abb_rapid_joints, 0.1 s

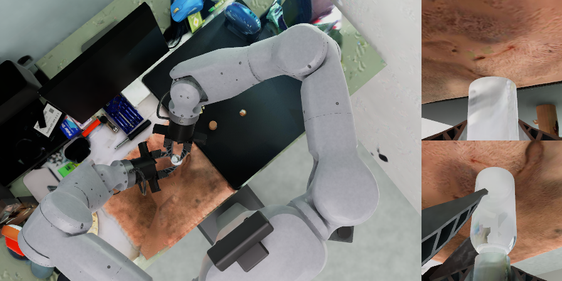R joints -7 -58 -32 -89 -141 12 -50, 281 13 102, -43 54 -73, -76 -64 -2, 20. L joints 176 76 -102 -86 111 45 19, 278 20 58, -30 -74 -61, 93 -37 0, 28. Camera 169 -20 1366, 7 -6 -100, -62 -79 0
T_ROB_R: MoveAbsJ [-6.9,-58.2,-31.8,-89.0,-140.6,11.7,-50.1], vmax, fine, tool0;
T_ROB_R: g_MoveTo 20.3;
T_ROB_L: MoveAbsJ [176.3,76.4,-102.0,-85.7,111.1,45.1,19.5], vmax, fine, tool0;
T_ROB_L: g_MoveTo 28.0;

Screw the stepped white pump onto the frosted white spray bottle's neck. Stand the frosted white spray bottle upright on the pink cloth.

T_ROB_R: MoveAbsJ [-7.8,-49.1,-32.1,-100.4,-137.5,0.8,-36.8], vmax, fine, tool0;
T_ROB_R: g_MoveTo 0.0;
T_ROB_L: MoveAbsJ [175.0,74.3,-101.5,-91.7,111.0,42.9,12.3], vmax, fine, tool0;
T_ROB_L: g_MoveTo 0.0;
